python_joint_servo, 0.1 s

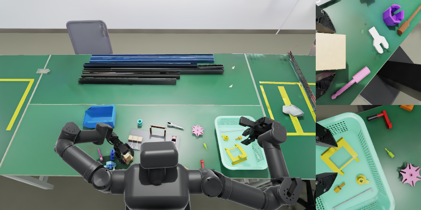R joints 56 -71 -64 -107 -2 21 92, 318 -546 251, 6 16 -98, 94 -35 0, 51. L joints 83 124 36 -102 10 -18 -41, 242 214 17, -35 -35 -87, -71 70 0, 77. Camera -161 -12 1384, 54 1 -84, 1 -100 -1
right.servo_j([0.985, -1.232, -1.125, -1.867, -0.028, 0.366, 1.599])
right.gripper.move(0.051)
left.servo_j([1.455, 2.167, 0.630, -1.783, 0.173, -0.306, -0.715])
left.gripper.move(0.077)

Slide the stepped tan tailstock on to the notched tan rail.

right.gripper.move(0.050)
left.servo_j([1.455, 2.167, 0.630, -1.783, 0.174, -0.305, -0.715])
left.gripper.move(0.074)
